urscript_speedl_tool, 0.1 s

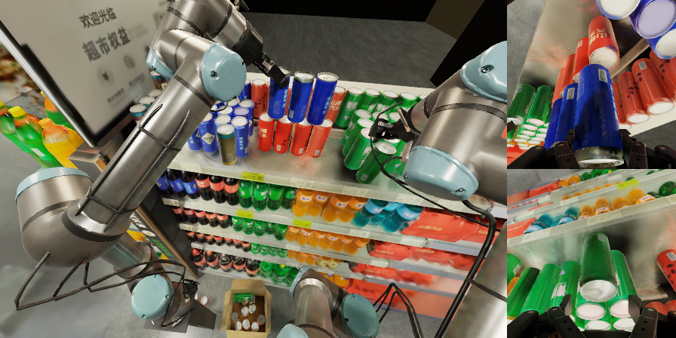R 380 336 401, 24 81 54, -91 -1 42, 73. L 78 235 556, 68 67 30, -41 0 91, 57. Camera 502, 1 75 67, 100 -2 0

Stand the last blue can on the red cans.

speedl(in_tool([0.000, 0.000, 0.000, 0.00, 0.00, 0.00]), a=5) # right
rq_move(42) # right
speedl(in_tool([0.004, 0.002, 0.003, 0.00, 0.00, 0.00]), a=5) # left
rq_move(189) # left
